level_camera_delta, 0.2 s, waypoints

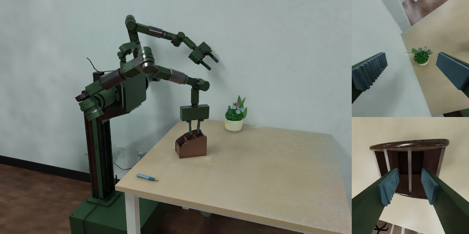R 103 695 1664, 0 100 1, 97 0 25, 39. L 242 396 2088, 74 63 -26, -59 40 -70, 86. Camera 827, 0 34 94, 100 0 0

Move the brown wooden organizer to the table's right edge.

R501518498499501500499 L501499501500500500500
